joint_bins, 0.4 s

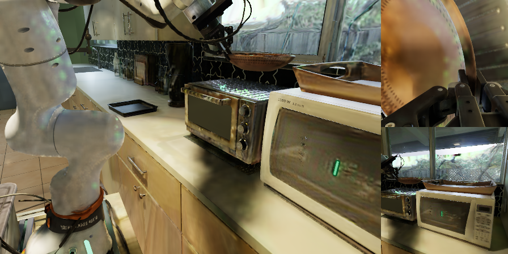R joints 62 -21 -30 -117 -45 121 -28, 560 177 628, 59 -18 -79, -77 19 -61, 13. Camera 20 -596 685, 42 84 -34, 90 -44 0

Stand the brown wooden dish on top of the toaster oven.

125 133 128 113 119 143 143 0
